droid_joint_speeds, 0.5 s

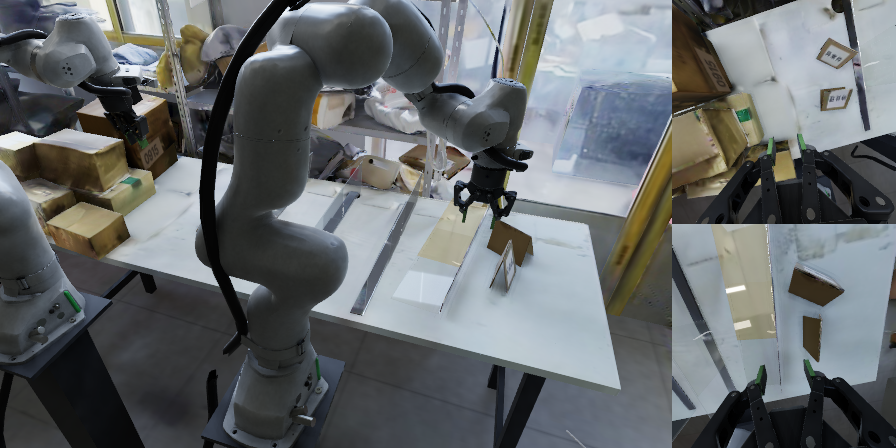R joints -3 12 -34 -122 9 133 -35, 456 -637 161, 0 0 -100, -12 -99 0, 64. L joints -30 -35 31 -153 21 133 -4, 420 307 263, 21 -3 -98, -18 -98 0, 40. Camera -494 -577 775, 78 25 -57, 31 -95 0

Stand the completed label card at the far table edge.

[-0.27, 0.35, 0.06, 0.25, 0.24, 0.04, -0.32, 0.28, 0.00, 0.00, 0.00, 0.00, 0.00, 0.00, 0.00, 0.54]
